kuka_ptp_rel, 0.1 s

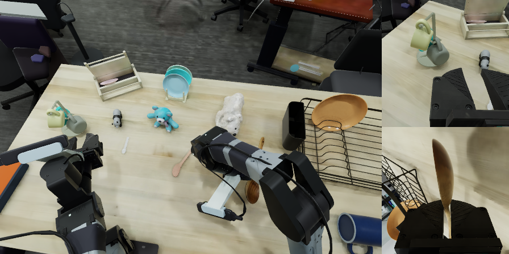R joints 46 123 86 -84 38 -116, 282 -127 56, 16 -72 -68, 20 70 -69, 9. L joints 38 38 18 4 10 2, 268 414 187, 85 45 -27, 47 -88 0, 29. Camera 11 49 758, 51 8 -86, 15 -99 0

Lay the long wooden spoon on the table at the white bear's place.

R: PTP_REL {A1 0.04, A2 0.49, A3 -0.48, A4 0.73, A5 0.07, A6 0.10}
R: GRIP(0.0)
L: GRIP(29.5)
